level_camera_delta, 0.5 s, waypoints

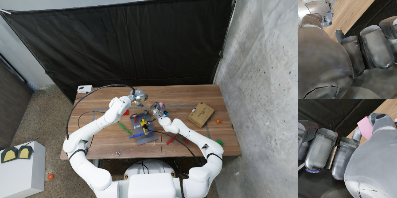R 84 1180 749, 44 12 89, 89 -22 -41, 20, tips -39 -150 230, -39 -179 232, -13 -144 130, 6 -146 130, 25 -150 123. L -47 982 634, 9 99 12, 28 -14 95, 30, tips -36 143 235, -36 180 235, -12 143 138, 9 144 134, 28 149 125. Camera 1391, -1 83 56, 100 2 0

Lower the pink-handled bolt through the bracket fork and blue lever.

R442434469528487487480i500500500 L498500500500500501502t500500500i500499500r500500500l500500500
